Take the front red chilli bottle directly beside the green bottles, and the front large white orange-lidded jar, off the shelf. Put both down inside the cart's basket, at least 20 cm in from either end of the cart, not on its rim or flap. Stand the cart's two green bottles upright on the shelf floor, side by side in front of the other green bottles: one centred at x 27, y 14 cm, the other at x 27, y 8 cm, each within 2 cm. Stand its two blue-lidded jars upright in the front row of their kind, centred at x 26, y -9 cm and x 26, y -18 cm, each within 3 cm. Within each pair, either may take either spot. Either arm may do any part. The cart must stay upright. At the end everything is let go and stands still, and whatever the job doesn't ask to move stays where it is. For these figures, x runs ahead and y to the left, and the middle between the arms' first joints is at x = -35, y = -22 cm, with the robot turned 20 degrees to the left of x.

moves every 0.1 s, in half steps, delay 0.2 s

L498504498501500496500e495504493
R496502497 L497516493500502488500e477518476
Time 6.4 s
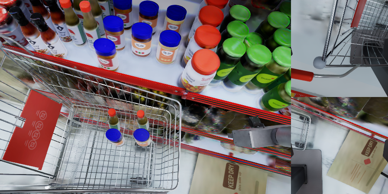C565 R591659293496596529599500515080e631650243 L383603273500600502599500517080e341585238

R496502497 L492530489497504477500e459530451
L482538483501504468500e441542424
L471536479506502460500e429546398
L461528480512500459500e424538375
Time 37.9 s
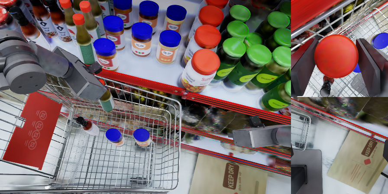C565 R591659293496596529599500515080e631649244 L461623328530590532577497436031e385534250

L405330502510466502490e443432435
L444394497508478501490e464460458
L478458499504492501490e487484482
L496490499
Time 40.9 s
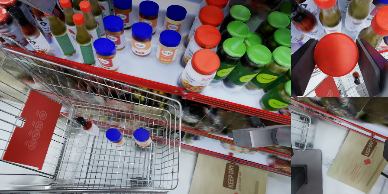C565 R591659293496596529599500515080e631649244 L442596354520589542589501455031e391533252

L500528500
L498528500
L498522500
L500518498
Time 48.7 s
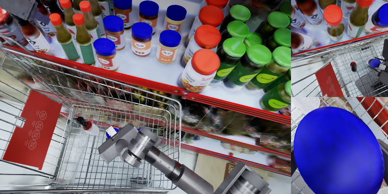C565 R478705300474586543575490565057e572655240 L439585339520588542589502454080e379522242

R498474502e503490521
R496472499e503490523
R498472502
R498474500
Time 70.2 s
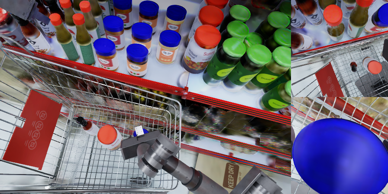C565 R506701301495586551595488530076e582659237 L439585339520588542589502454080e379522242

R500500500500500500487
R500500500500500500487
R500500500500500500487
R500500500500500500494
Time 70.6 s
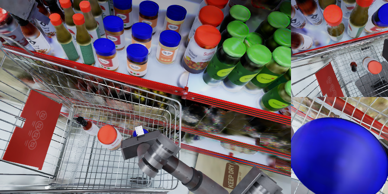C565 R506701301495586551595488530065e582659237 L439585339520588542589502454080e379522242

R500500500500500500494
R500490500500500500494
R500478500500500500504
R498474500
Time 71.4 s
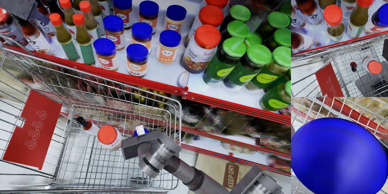C565 R507696300496586551595487529065e582658239 L439585339520588542589502454080e379522242

R496472497
R494474499
R494474499
R496482499
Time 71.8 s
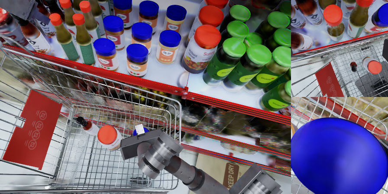C565 R506690299496586551595487529065e580657240 L439585339520588542589502454080e379522242

R498494500
hold
hold
hold
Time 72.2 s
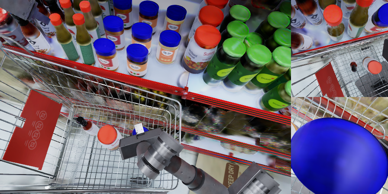C565 R506688299496586551595487529065e578654244 L439585339520588542589502454080e379522242

R502478514e496492512
R507420544500500502500e483472542
R513346575501500506500e470442578
R517288586504498511500e458414603
R521254572506494513500e453392610
R524250544506488515500e454378604
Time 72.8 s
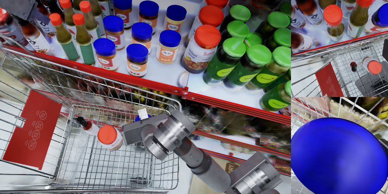C565 R509661311493586550595490531065e573645254 L439585339520588542589502454080e379522242

R522270517506482515500e460378587
R520318501506482511500e470396562
R513388496507488509500e482434536
R504454501503496505500e494474513
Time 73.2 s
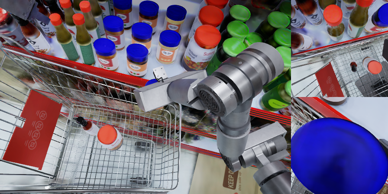C565 R515616315480584550591497542065e566625271 L439585339520588542589502454080e379522242

R500490500
hold
hold
hold
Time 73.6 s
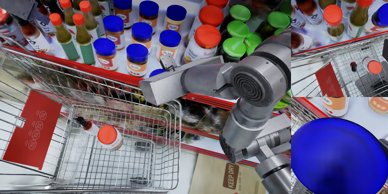C565 R515610314477583550590498544065e565619275 L439585339520588542589502454080e379522242

R504500513
R507498523
R509500524
R508500526
R508500526
R508500526
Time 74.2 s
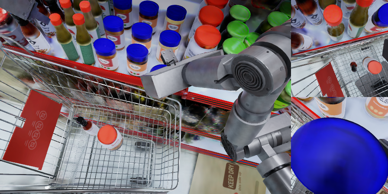C565 R516610319477583550590498544065e566618275 L439585339520588542589502454080e379522242

R508500526e497504495
R508500526e495504495
R505500521
R509500524
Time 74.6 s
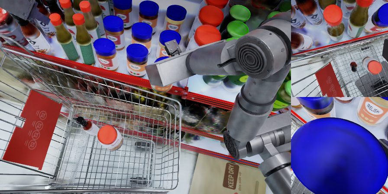C565 R518610325477583550590498544065e567618276 L439585339520588542589502454080e379522242

R508500526
R508500526502502500500
R508500526
R509502524e494502497
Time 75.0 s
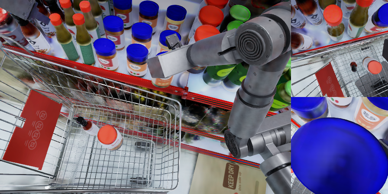C565 R519610330477583551590498544065e567618276 L439585339520588542589502454080e379522242

R509504524e493504495
R505508523
R505514519
R506520515
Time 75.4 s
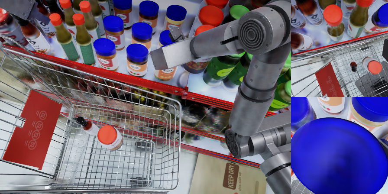C565 R521611335477583551590498543065e568619276 L439585339520588542589502454080e379522242

R505524509
R504526503e493522483
R502528500e491524480
R496530497
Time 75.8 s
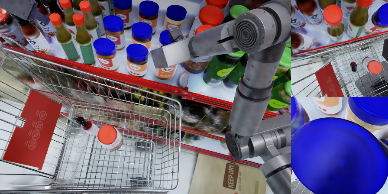C565 R523615338478583552590497543065e569621275 L439585339520588542589502454080e379522242

R498524498
R500518498
R500510500500500500515
R500504500500500500515
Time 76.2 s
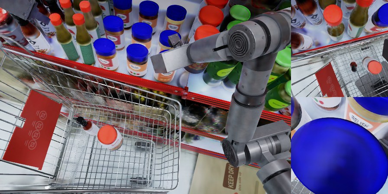C565 R522620337477583551590499543070e568625272 L439585339520588542589502454080e379522242

R500500500500500500505
hold
hold
hold
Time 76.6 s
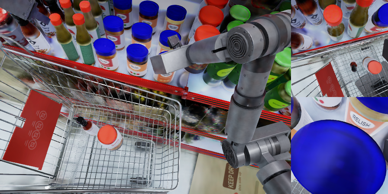C565 R522620337477583551590499543080e568625272 L439585339520588542589502454080e379522242

R503492494
R506482489
R506476487
R506476487
R506476489
R506476489e486488502
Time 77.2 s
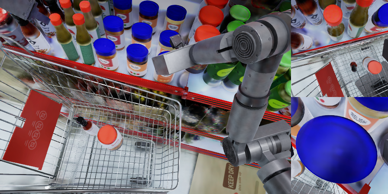C565 R523616335477583551590498543079e568623273 L439585339520588542589502454080e379522242

R506476489e484488502
R500476486
R502478484
R502478484
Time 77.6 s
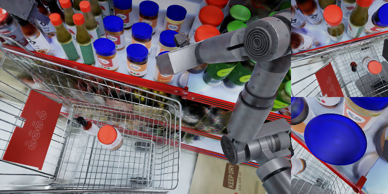C565 R525611332477583551590498543079e566621274 L439585339520588542589502454080e379522242

R498480484
R497480481
R497482479
R497482479
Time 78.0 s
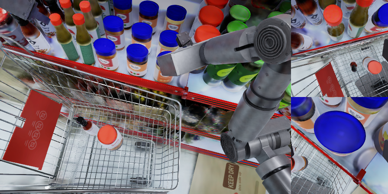C565 R525607327477583551590498543079e565618275 L439585339520588542589502454080e379522242

R495484479
R493484481
R493484479
R495484479
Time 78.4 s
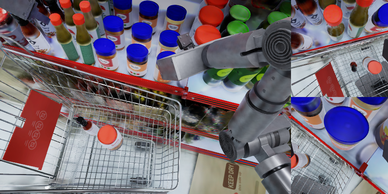C565 R524604323477583551590498543079e563616275 L439585339520588542589502454080e379522242

R496490489
R498496498
hold
hold
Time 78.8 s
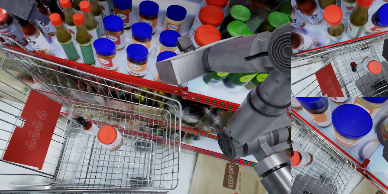C565 R523602321477583551590498543080e562615275 L439585339520588542589502454080e379522242

hold
hold
hold
hold
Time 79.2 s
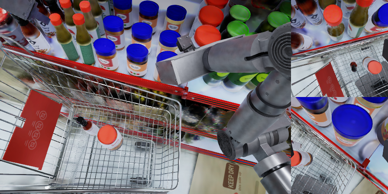C565 R523602321477583551590498543080e562615275 L439585339520588542589502454080e379522242

hold
hold
hold
hold
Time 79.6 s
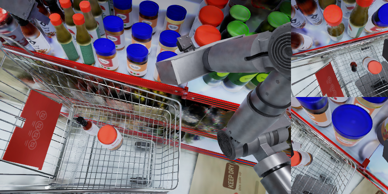C565 R523602321477583551590498543080e562615275 L439585339520588542589502454080e379522242

hold
hold
hold
hold
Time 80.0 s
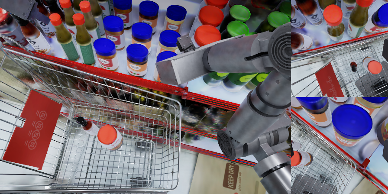C565 R523602321477583551590498543080e562615275 L439585339520588542589502454080e379522242

done
